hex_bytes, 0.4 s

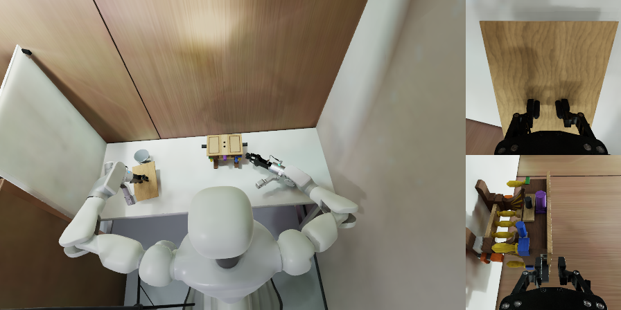R 56 1143 688, -87 0 49, -1 -100 0, 22. L -518 1198 577, 17 94 29, -96 22 -14, 36. Camera 1298, -2 85 52, 100 3 0

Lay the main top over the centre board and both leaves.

800800800800800800ADC78A5FF7A99696A590AFFF
